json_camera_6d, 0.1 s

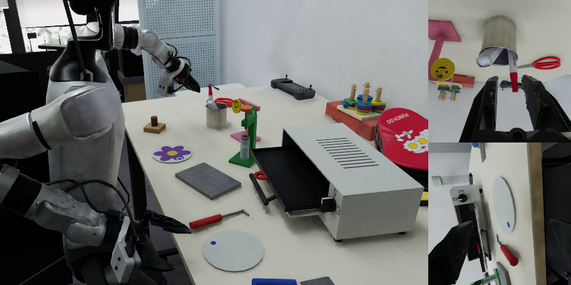R -66 194 719, 94 30 19, -35 85 38, 82. L -61 -169 1252, 53 54 66, -60 -31 74, 26. Camera 510, 0 -91 -42
{"right": {"position": [-0.066, 0.194, 0.719], "rotation": [0.045, 0.425, -0.904, -0.350, 0.854, 0.384], "gripper": 0.082}, "left": {"position": [-0.061, -0.169, 1.252], "rotation": [-0.603, 0.783, -0.157, -0.598, -0.313, 0.738], "gripper": 0.026}}

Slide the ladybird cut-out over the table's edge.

{"right": {"position": [-0.063, 0.199, 0.724], "rotation": [0.045, 0.425, -0.904, -0.396, 0.838, 0.375], "gripper": 0.083}, "left": {"position": [-0.057, -0.168, 1.249], "rotation": [-0.585, 0.782, -0.217, -0.622, -0.260, 0.739], "gripper": 0.050}}
